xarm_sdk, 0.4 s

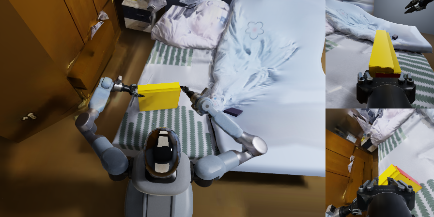R 578 -116 395, 76 38 -53, -17 -67 -73, 27. L 625 173 232, 12 -86 -49, -97 -20 11, 69. Camera -142 2 1398, 48 1 -88, 6 -100 2
right.set_servo_cartesian([578.2, -115.6, 394.8, -126.0, -26.3, -45.3])
right.set_gripper_position(220)
left.set_servo_cartesian([625.2, 173.0, 232.4, 167.3, -59.9, -67.3])
left.set_gripper_position(566)

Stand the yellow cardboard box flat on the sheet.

right.set_servo_cartesian([572.0, -167.7, 396.1, -126.2, -26.8, -42.6])
right.set_gripper_position(225)
left.set_servo_cartesian([633.1, 180.5, 234.8, 181.6, -59.7, -85.4])
left.set_gripper_position(233)
